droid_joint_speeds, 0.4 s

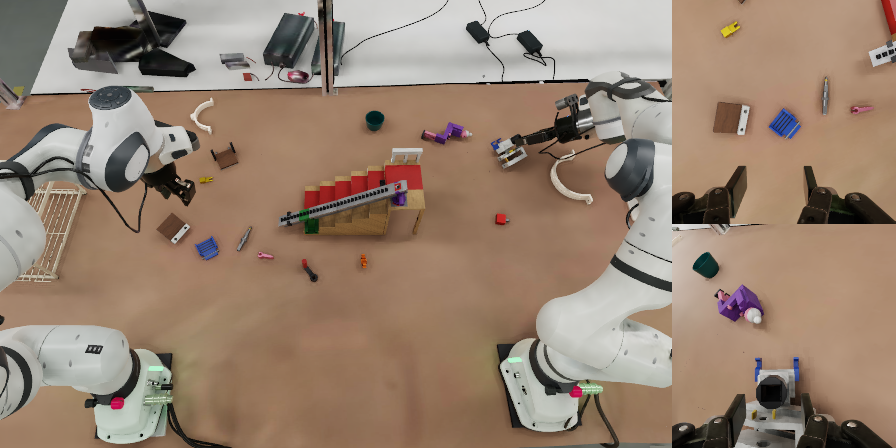R joints -24 46 2 -90 53 118 -86, 685 -612 72, 23 69 -69, 58 -66 -47, 50. L joints -4 -26 -19 -143 -8 118 6, 380 374 288, 0 0 -100, -37 -93 0, 51. Camera -157 -10 1206, 44 0 -90, -2 -100 -1

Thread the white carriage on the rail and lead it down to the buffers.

[0.03, 0.05, 0.02, 0.01, 0.02, 0.05, -0.01, 0.44, 0.00, 0.00, 0.00, 0.00, 0.00, 0.00, 0.00, 0.41]
